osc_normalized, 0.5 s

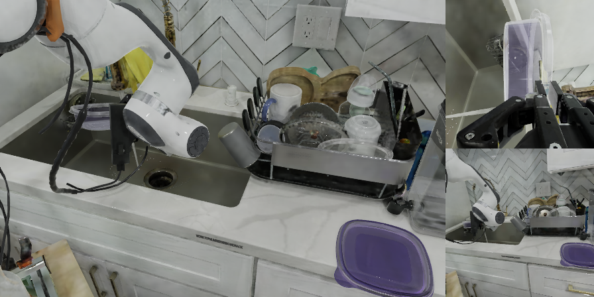R 378 384 84, -14 97 -21, 25 24 94, 12. Camera 119 -439 569, 48 64 -60, 80 -60 0

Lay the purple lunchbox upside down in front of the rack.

[0.040, -0.153, 0.056, 0.004, 0.516, -0.161, 0.99]
